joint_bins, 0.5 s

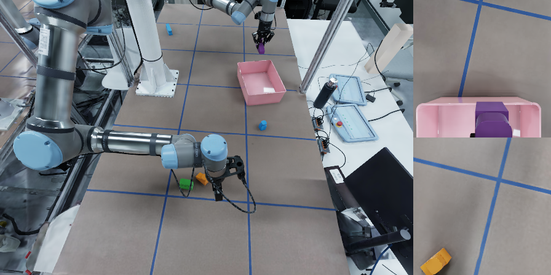R joints 87 -101 99 -81 134 -6, 434 -812 193, 5 0 -100, 22 -97 1, 88. L joints -53 -149 -72 -82 -124 -149, 670 139 225, 0 0 -100, 98 20 0, 32. Camera 423 -1137 1021, -4 56 -83, 100 8 0

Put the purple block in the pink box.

128 128 128 128 128 128 255 133 122 143 116 130 123 0
